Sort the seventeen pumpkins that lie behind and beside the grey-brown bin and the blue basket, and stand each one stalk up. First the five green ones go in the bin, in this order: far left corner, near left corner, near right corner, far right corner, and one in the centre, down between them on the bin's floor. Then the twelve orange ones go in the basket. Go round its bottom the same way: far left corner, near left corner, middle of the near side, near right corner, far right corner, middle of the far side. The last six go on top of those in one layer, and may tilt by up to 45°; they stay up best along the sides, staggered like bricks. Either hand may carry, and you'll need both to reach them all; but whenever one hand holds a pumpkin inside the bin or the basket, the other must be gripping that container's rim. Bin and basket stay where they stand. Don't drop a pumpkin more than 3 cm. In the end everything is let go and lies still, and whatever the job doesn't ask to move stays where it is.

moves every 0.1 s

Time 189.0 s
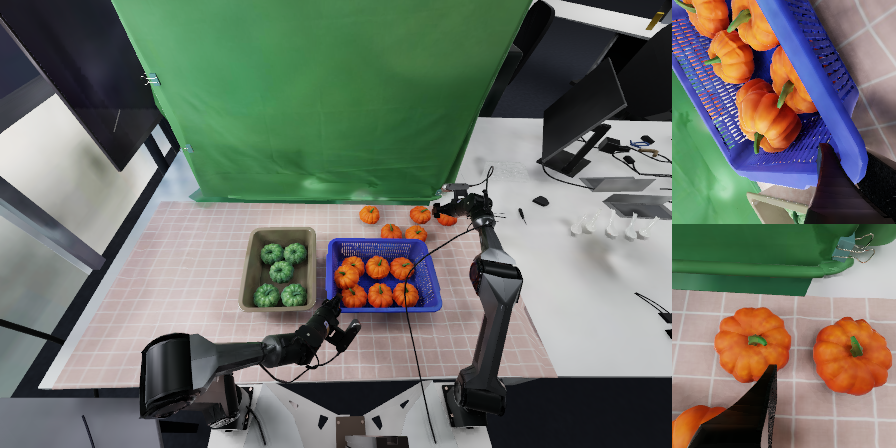C551 R613693424502580560600497501097 L504692327528568568451571449019

R510511502498503501500
R511510502498503501500
R510509501498502501500
R508508498497501501500
R506507497497501501500
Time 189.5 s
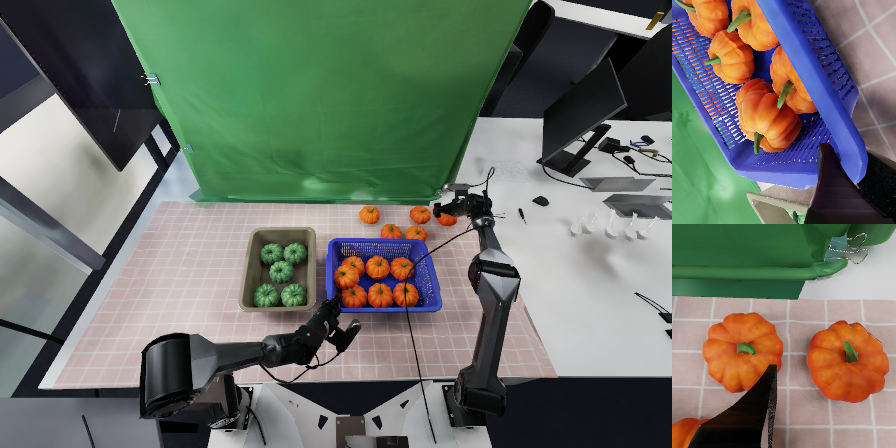C551 R615694426503580560600497499097 L504692327528568568451571449019

R505507497
R504507497
R504507497
R504507497
R504507496
R504506496
R504506496
R504506496
R504506496
R504506496
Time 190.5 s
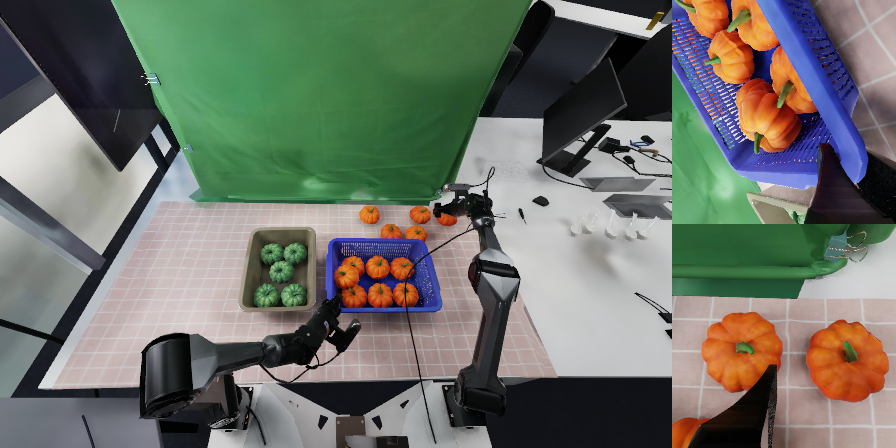C551 R615694425503580560600498499097 L504692327528568568451571449019

R504506497
R503505498
R501503500
hold
hold
